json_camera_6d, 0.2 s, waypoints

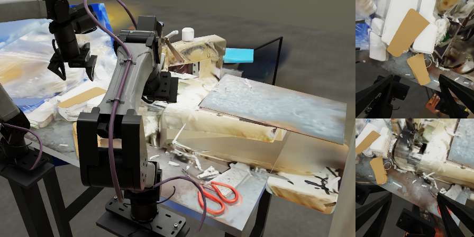R -67 -52 878, 2 37 93, 100 6 -5, 85. L -318 -132 1077, 3 70 72, 100 3 -8, 85. Camera 677, 0 -84 -55
{"right": {"position": [-0.067, -0.052, 0.878], "rotation": [0.076, -0.926, 0.370, 0.997, 0.063, -0.046], "gripper": 0.085}, "left": {"position": [-0.318, -0.132, 1.077], "rotation": [0.077, -0.715, 0.695, 0.996, 0.031, -0.079], "gripper": 0.085}}

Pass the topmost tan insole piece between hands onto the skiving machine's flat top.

{"right": {"position": [-0.095, -0.047, 0.880], "rotation": [0.057, -0.949, 0.310, 0.998, 0.052, -0.023], "gripper": 0.081}, "left": {"position": [-0.311, -0.099, 1.080], "rotation": [-0.079, -0.666, 0.742, 0.996, -0.030, 0.079], "gripper": 0.085}}
